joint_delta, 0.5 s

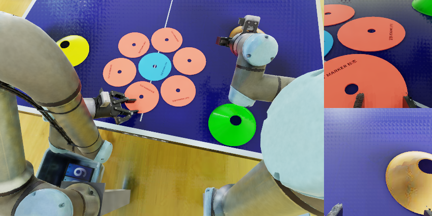R joints 83 -75 128 -189 -90 -177, 614 -248 141, 70 -9 -71, -15 -99 -2, 87. L joints 72 -48 151 -236 -129 -143, 379 144 19, 30 -76 -57, -94 -35 -3, 45. Camera 79 -2 756, 37 4 -93, 4 -100 -2

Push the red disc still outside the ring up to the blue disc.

R500498500501501499499 L488181515820689371543
